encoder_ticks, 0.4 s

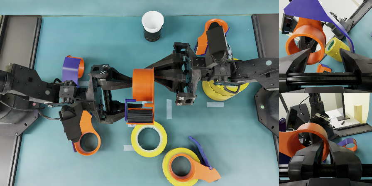R joints -9 -4 48 -11 -44 20, 37 -9 252, 0 100 0, 98 0 -21, 6. L joints -4 -2 53 -2 -51 53, -12 24 224, -1 -100 0, -61 0 -79, 62. Camera -135 -4 679, 28 4 -96, 1 -100 -4
1943,1998,2592,1922,1544,2281,6,2006,2024,2650,2023,1467,2656,62

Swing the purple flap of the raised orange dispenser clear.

1943,1998,2592,1922,1544,2281,0,2002,2027,2631,2024,1467,2660,62
